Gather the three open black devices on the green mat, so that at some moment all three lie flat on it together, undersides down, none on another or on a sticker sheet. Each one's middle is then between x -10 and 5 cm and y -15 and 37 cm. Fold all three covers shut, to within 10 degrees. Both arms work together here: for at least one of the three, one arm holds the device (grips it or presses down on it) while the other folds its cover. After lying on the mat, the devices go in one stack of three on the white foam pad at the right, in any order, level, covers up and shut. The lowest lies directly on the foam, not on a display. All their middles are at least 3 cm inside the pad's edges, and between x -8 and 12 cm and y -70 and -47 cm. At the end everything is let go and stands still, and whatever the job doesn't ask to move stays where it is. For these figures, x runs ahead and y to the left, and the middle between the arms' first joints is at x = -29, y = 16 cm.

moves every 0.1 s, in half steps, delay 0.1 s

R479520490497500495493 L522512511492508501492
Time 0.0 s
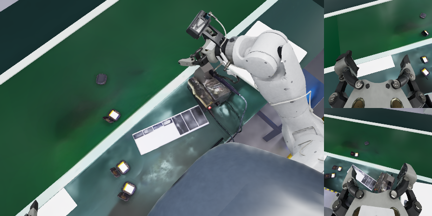C570 R512672363429555544553501585121e602688296 L385701244460556572588503547121e476699170

R460542482495500490494 L541524522484518500492
R466532481495498493500e521478518 L534518519489514501495
R466530481495498493492e525470524 L534518519489514501489e485494471
R465546483495500488492 L546524523483518501489e477492465
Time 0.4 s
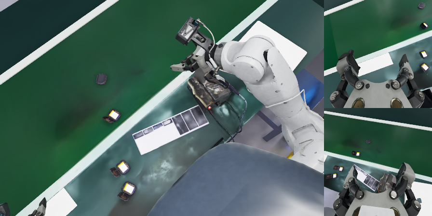C570 R506677360431559542553502585114e602687298 L391705248466562571592506539112e475699169

R456548478493500489495 L547526525480520502493
R453544478495500490491e489484528 L547526525483520501489
R450546476493498489492e487482531 L546524526483522501489
R457546479495498488495 L544524525483520501493e463488479
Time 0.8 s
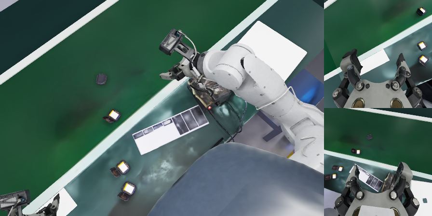C570 R496689355437567539554501584102e600684303 L402711253476572565597511523095e471697164

R454544479495500490492 L545524528483520501488e454484474
R450548476492500491492 L547530525480522502489
R450546473492498491495e464494524 L547526525482520500494
R450544476492498491493e462490526 L546524526483520501490e457484498
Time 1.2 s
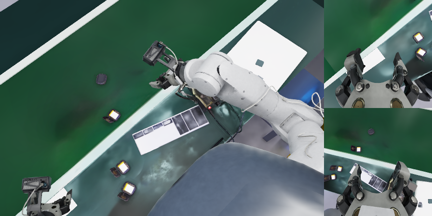C570 R487698351442573536554501584094e592684306 L411716258485580558599514508084e463695163

R452546480495500488494 L548526528483520501490e447480494
R452544480495500490500 L546528523482520503494
R448544474494498492500 L547526525482520500500
R448546474492500491500e450496512 L548526528482522500500e452482522
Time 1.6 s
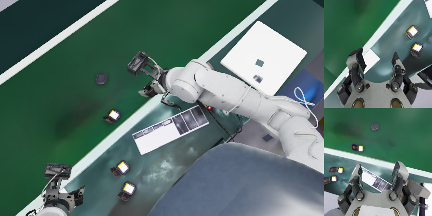C570 R479707348447578534554500584089e585684309 L420721263490586550599514494075e457693164

R450544473492500491500e450492515 L548524530484520500500e448478518
R452542480495498490500 L543526524482520503500
R449546477493500489500 L547526525482522503500
R450544476492500491500 L548524528483520501500e462480538
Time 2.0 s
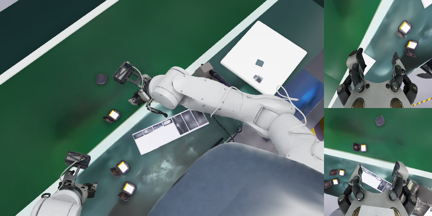C570 R468718343454584530555500584089e573684310 L430727269497593538596513476075e448689171

R450544473492498491500e443492502 L548524528483520501500e443466538
R448546474493500489500e442488503 L543526524482522503500
R450544478495500490500 L540524524483520501500
R449542477495500490500 L543524526482520500500e458462559
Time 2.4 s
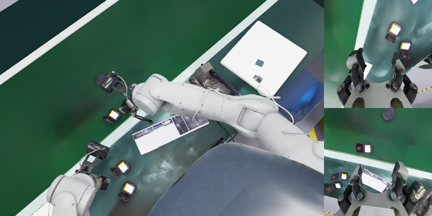C570 R459727338460588526555500584089e561683309 L440733274502596526592509462075e440684180

R451542477495500490500 L543522526482520503500e461460564
R456536475494498492500 L536520523486518504500
R469524484495500496500 L525514516490512502500
R474520488495500496500 L524512512492508501500e486476535
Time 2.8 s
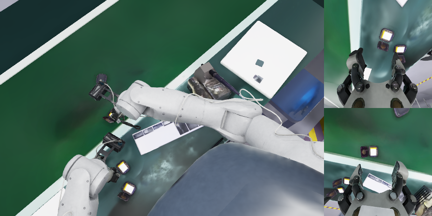C570 R451735335466591522555500584089e551682307 L448737278503599516587505450075e436679190

R478520489e470484501 L521510513492508501500e483472535
R478516489498500496500e472482502 L516508511493510502500
R485512495 L513508509494508500500
R484508494500500497500 L515506507496506499500
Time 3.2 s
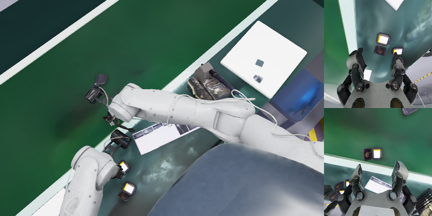C570 R447739333468592521555500584089e546680306 L451739280504599510584503446075e434675196

R488510492 L510506506496504499500e483470523
R487508494498500499500 L510504506e476462525
R490508494 L499504504496504505500
R490506494497500497500 L505506504496504502500
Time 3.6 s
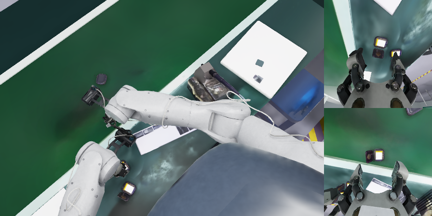C570 R445741332469593520555500583089e543680305 L453740281504600508583501444075e432672200

R491506495 L509504505497504500500
R493502496 L506502502e488476514
R497500497 Le487476510
L493498499
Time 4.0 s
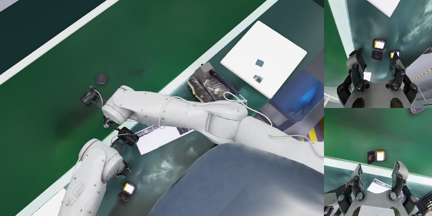C570 R444742331471594519555500583089e541679304 L455741282504600506582500442075e431670202

hold
hold
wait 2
R497498503500486503500
R499498504502474504500
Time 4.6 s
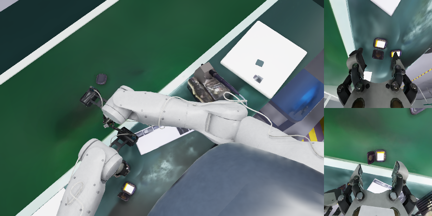C570 R443741330469593517551501586089e542679305 L454741282504600506582501442075e431669203

R505502512502470504500
R505504512500466506500
R507502514502466504500
R507502516502466504500
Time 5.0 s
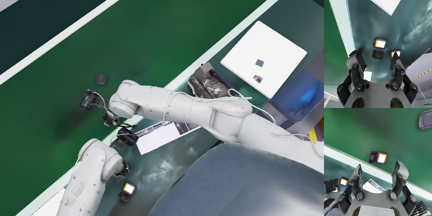C570 R443741331461592509527502596089e545678307 L454741282504600506582501442075e431668203

R505502515500468506500
R508502518502468504500
R507502516502466504500
R507502516502468504500
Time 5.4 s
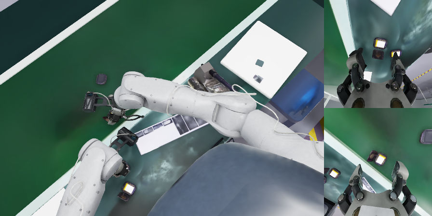C570 R444741332456590498500502600089e546676310 L454741282504600506582501442075e431668203

R507502516502468504500
R505502515502466504500
R505502515500468506500
R505502515502468504500
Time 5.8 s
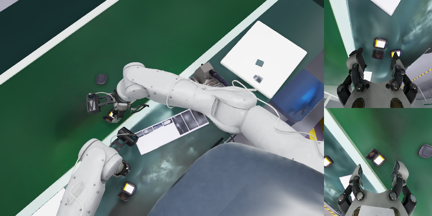C570 R445741334454588487474501597089e545672312 L454741282504600506582501442075e431668203

R504502514502468504500
R501500511502468504500
R501500508502484501500
R499500504
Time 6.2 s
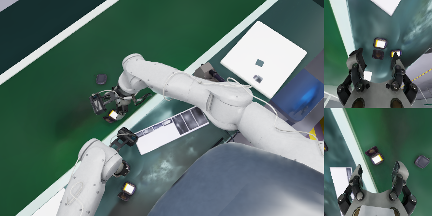C570 R445742336455587478455499590089e542669313 L454741282504600506582501442075e431668203

hold
hold
hold
R497522497 L506522500
R495536496 L508538499500502500500
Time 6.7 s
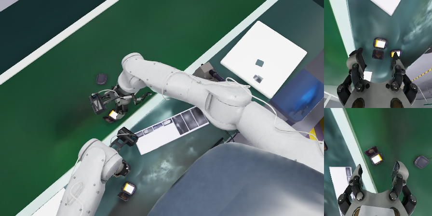C570 R445742336455587479456499590089e540668313 L454741282504600507582501442075e431669203

R498532493 L510536498
R497526495 L508528499e495486515
R497524495 L507526501e493480515
R498522496 L498522499
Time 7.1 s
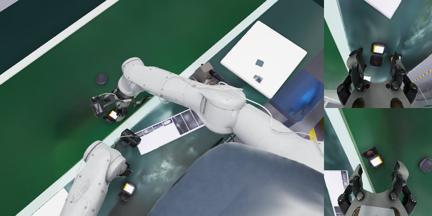C570 R444749335455587479456499590089e536668310 L456748282504600507581500442075e431669204

R498518496e474488488 L501518498
R500510497e480488493 L504512501
R502510501e479490490 L504512501
R499510502e475490484 L504514501e498488511
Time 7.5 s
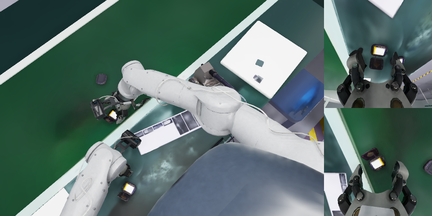C570 R444752334455587478456499590089e533667308 L456751282504600507581501442075e431668205

R500512500e470490480 L504514498e495486512
R498512499e464488474 L497512500
R500512500e462488470 L502512501
R500506500500498497460e470490477 L502506501500502500462
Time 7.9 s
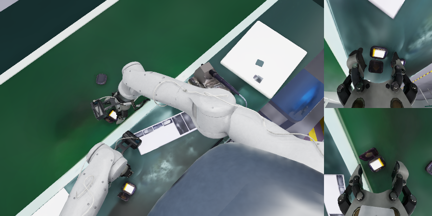C570 R443754334455587478456499590089e530666306 L456753282504600506581501442075e431666206

R500502497498500499460e479492485 L503502500498502499462
R498498499500500500460 L503502500500502500475
R500500500500500500478 L502502501500500500491
R502500501500500500486 L502500501500500500491
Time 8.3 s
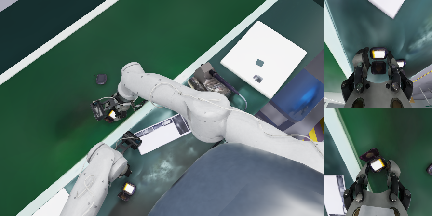C570 R443754334455587478455500589050e526665304 L456754282504600506581500441046e431667206

R503502503500500500486 L502500501500500500491
R503502503500500500486
hold
hold
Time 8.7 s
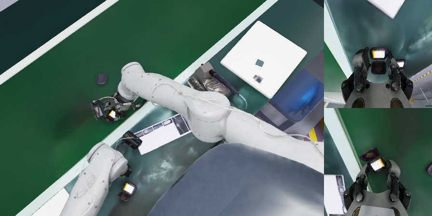C570 R443754334455587478455500589050e526665304 L456754282504600506581500441046e431667206

hold
hold
hold
hold
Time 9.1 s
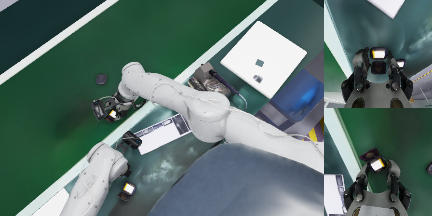C570 R444754334455587478455500590050e527665304 L456754282504600506581500441046e431667207

hold
hold
R501492498 L513476500500502500490
R503482497 L521452500500504500490
R503480500e554512541 L543456505501508498490
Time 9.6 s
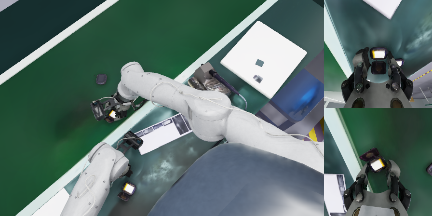C570 R443752333456587478455500589050e529665306 L459750282504600505580500440046e431666207

R509484502 L557476504502510501490
R507488504 L564488502500512500490e508488528
R508488499 L568494500500512500490e510486532
R513488498 L564496502500512503490
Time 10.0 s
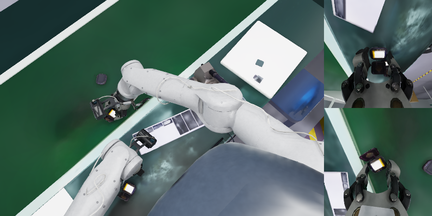C570 R444749333456587478455500589050e537667311 L471747282504600506576500435046e433665211

R514490499 L565498501500512500490
R514490499 L558502500500510500490
R514488499 L552506497500510500490e517492530
R511490499 L548508496498508499490e514486530
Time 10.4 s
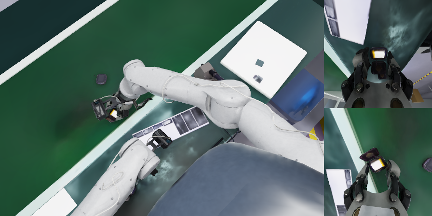C570 R447747332456587478455500589050e542667314 L484747283505600506571500430046e436665216

R510494501e514490515 L527504499499506502490
R510492498e517488517 L511512502
R513490503 L503520500500504500490
R512488505 L500522497
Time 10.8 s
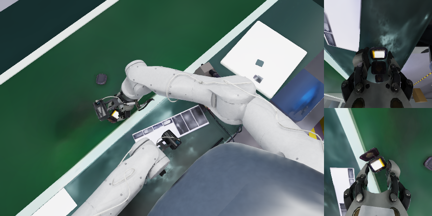C570 R448746331456587477455500589050e545666317 L488749283506600505569500428046e439664220

R509492502 L500518497499502502490e502492510
R506494502 L501512498e501486511
R507494501 L497506500
R508492499 L497508500
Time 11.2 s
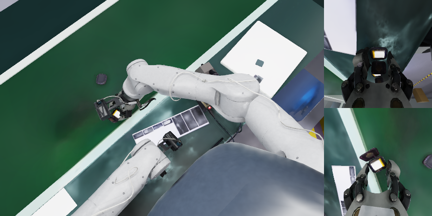C570 R449744331456587478455500589050e548666318 L489752283505600505568500427046e439663221

R511492499 L497508500
R511492499 L498510499
R508494499 L500508497
R504498501e505490507 L500504497
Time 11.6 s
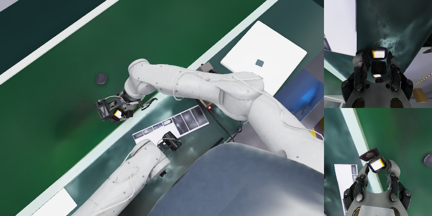C570 R451743330456587478455500589050e550666319 L488754283505600505568500427046e440663222

Re500490506 Le496490505
R502498507 Le496490505
R500496506
R500498506
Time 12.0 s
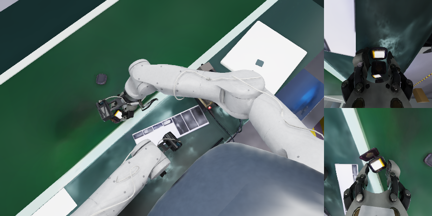C570 R451743330456587478455500589050e551665320 L489754283505600505568500427046e440663222

hold
hold
hold
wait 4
R531498495500504500490 L500500500500502500519
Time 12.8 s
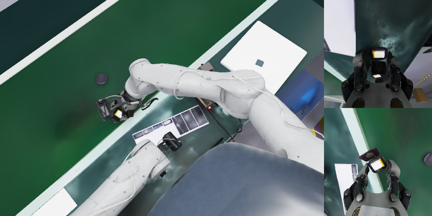C570 R451743331455587478455500589050e552665321 L488754283505600505568500427046e440662222

R559496490500508500490 L500500500500502500519
R549502492 L500498500500500500514
R550502490498504499490 L499468502
R558496484500506500490 L500440503
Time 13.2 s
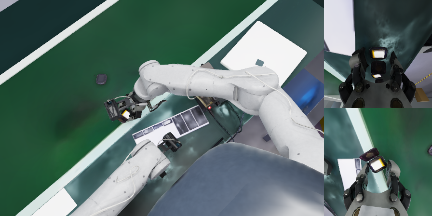C570 R459742329454587480459500591050e562665323 L488753282505600504568500427063e439662222

R559500487 L500442506
R558502484498506499490 L479456490512498495500
R562500477498508499490 L460460473519494490500
R562502477498506499490 L455464469516492490500e438472428
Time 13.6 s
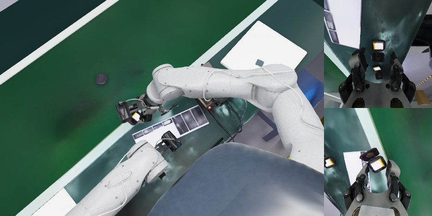C570 R472741326453587482464500593050e576664324 L484742280508599511569503428064e431657215

R562502474500506500490 L455474469519492490500e444478418
R564500468500508500490 L447482460522492490500
R560500467498506499490 L449490459519492490500
R558502463498506499490e560500485 L453492460519492490500
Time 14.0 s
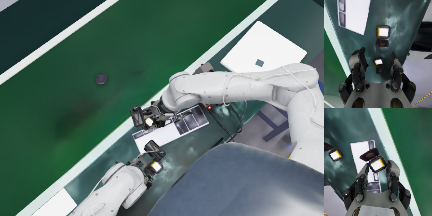C570 R484741321453587485469500595050e589663323 L475737274514595527574508433064e421653197

R560502457500508500490e562498482 L450492457520490488500
R560504454498506499490 L450494454518490489500
R559504453498506499490 L451496456518492489511
R557504452500508500490 L451498458520492488511e503490392
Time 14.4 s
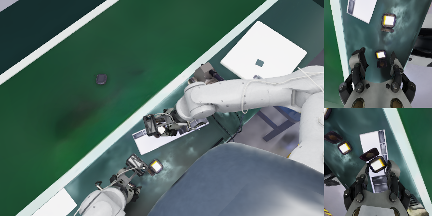C570 R494741313451586488475499597050e600661321 L465735267520588542578512439068e417650176

R560506446498506499490 L447502457519490490507e509490397
R559506443498506499490 L450506457519490487517
R558506444498506499490 L447508457520490488516
R558506444497506497490 L444512458519490490510
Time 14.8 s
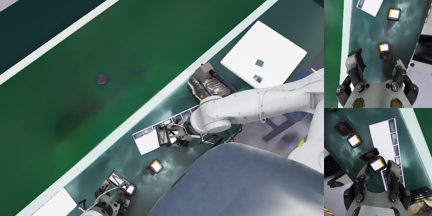C570 R505741303450586491481499598050e609657318 L454735259524578558583514446088e419647158

R552516452500508497490 L444516452518490489518
R545524457498508499490 L442516453518490489517
R538526459497506497490 L447516454516490490510
R524516475 L471512472508494497500
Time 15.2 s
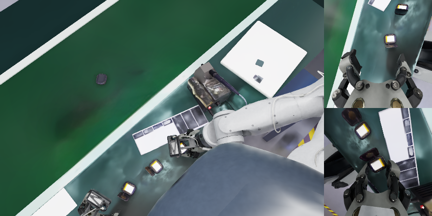C570 R514745296451587494487499599050e614655316 L444737251526566570587515454105e421643148

R509516487 L475512476505496497515
R501520496 L477504480511496493515
R501522496500502500490 L470510474508494494510
R501518493 L479510479507496495500
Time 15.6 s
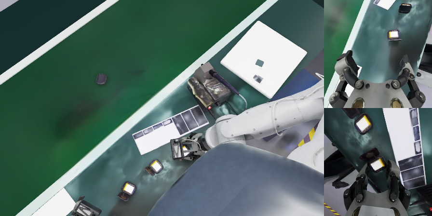C570 R515748295451587495488499599050e614656315 L439738247526561575589515457120e423642145

R501516493 L482508484505498497500
R500512494 L486506485504498498500
R500510494 L488504487504498498500
R500506494e504512493 L492504491
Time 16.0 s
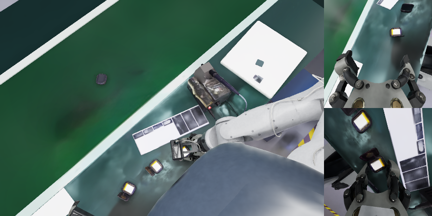C570 R515750295451587495488499599050e614657315 L436738245526557578590515459120e423643144

R500510494e502512491 L495504493
R500512494
R500514494
R498510493497500500490
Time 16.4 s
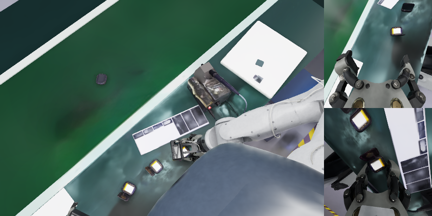C570 R515752295451587495488499599050e614658314 L436739245526557578590515459120e423643144

R499506492
R501502493
R500502494
R500502494
R500500494
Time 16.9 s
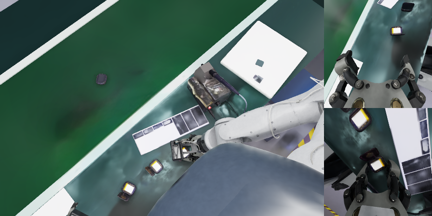C570 R515753295451587494488500599050e613659314 L436739244526557578590515459120e423642144

hold
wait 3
R500500500500500500528
R500500500500500500528
R500500500500500500522
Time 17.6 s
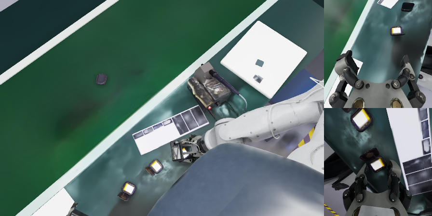C570 R515753294451587494488500599072e613659314 L436739244526557578590515459120e423642144

R500500500500500500505
hold
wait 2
R504464501
R507428501
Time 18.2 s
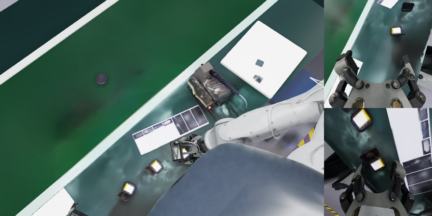C570 R515752294451587493488501599076e613659314 L436739244526557578590515459120e423642144

R480422496503488503500
R455434482504476501500
R435458471503470503500
R426474466500468506500
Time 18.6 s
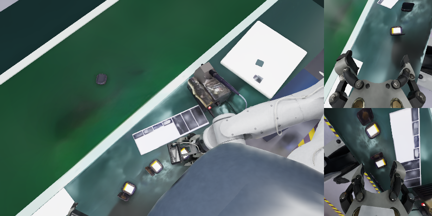C570 R511740290453588488477501597076e613656316 L436739244526557578590515459120e423642144

R441488476500476503500
R441490476500476503500
R435492471500472503500
R444492476500478503500
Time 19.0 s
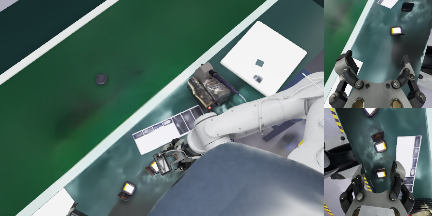C570 R500738283456587479457501590076e602664318 L436739244526557578590515459120e423642144

R444494473502476501494e440540499
R439500469500470500494e429542497
R441496471499478502500
R444500473500478503500
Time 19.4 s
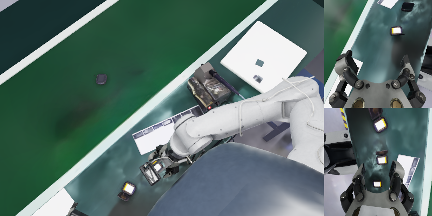C570 R488737277461587470440501580072e588672318 L436739244526557578590515459120e423642144

R439506466500470503500
R447506473502476501500
R447504476502478501500
R448506474500476500500
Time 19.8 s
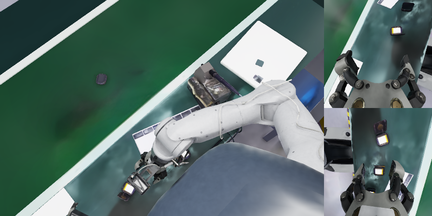C570 R478739270467587463426500567072e574676317 L436739244526557578590515459120e423642144

R450506476500478500500
R466502484500486500500
R472502489502488501495
R474504491502488501495
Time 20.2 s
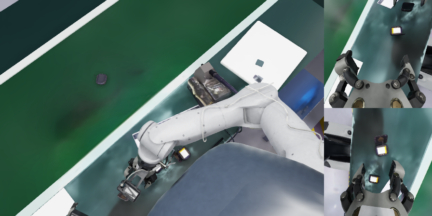C570 R471740266472587459418500557070e564677316 L436739244526557578590515459120e423642144

R477502490500490500500
R481502492500492500500
R484500494
R485500495500494500500
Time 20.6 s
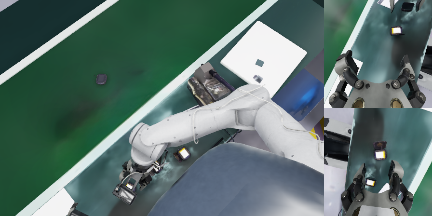C570 R468740264474587458415500552067e559677315 L436739244526557578590515459120e423642144

R487502497500494500500
R485502495502496501500
R488500495502494501500
R491498498
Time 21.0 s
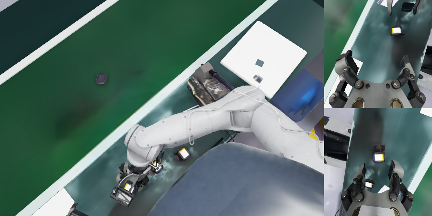C570 R466741263476587457413500549067e556677314 L436739244526557578590515459120e423642144

R493500502
R497500503e495490506
Re496490507
R499500507
